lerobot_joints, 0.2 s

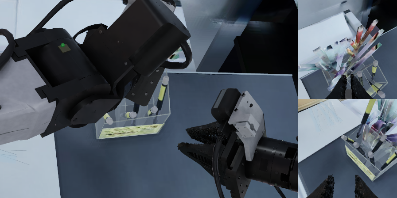R joints -18 57 37 -45 -53 -62, 235 -246 166, 50 67 -54, 81 -58 3, 26. L joints -60 124 112 -31 -21 -21, 352 -168 201, 65 -41 -64, -51 -86 4, 7. Camera -8 -2 717, 47 -29 -83, -14 -96 26
{"right_j1.pos": -18.3, "right_j2.pos": 56.6, "right_j3.pos": 37.3, "right_j4.pos": -45.3, "right_j5.pos": -53.2, "right_j6.pos": -61.7, "right_grip.pos": 27, "left_j1.pos": -59.6, "left_j2.pos": 123.7, "left_j3.pos": 112.3, "left_j4.pos": -31.1, "left_j5.pos": -20.8, "left_j6.pos": -21.0, "left_grip.pos": 8}

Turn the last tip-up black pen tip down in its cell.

{"right_j1.pos": -18.1, "right_j2.pos": 56.7, "right_j3.pos": 37.9, "right_j4.pos": -47.1, "right_j5.pos": -52.9, "right_j6.pos": -61.5, "right_grip.pos": 27, "left_j1.pos": -59.0, "left_j2.pos": 120.6, "left_j3.pos": 104.9, "left_j4.pos": -22.2, "left_j5.pos": -20.1, "left_j6.pos": -20.4, "left_grip.pos": 0}
